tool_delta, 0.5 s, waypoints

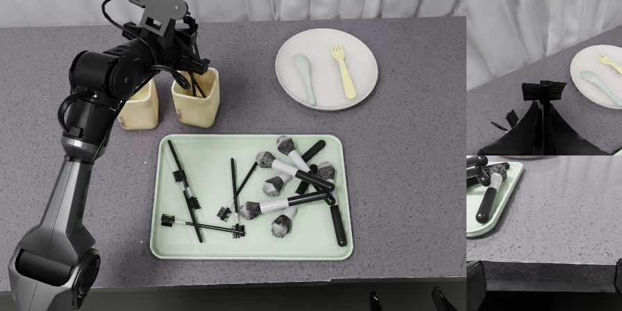R 279 822 167, -7 33 94, 100 3 6, 100. L -80 600 543, 40 51 76, 87 6 -50, 4. Camera 857, -1 88 47, 100 1 0

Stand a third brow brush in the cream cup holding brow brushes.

R500500500 L449500547497486498496
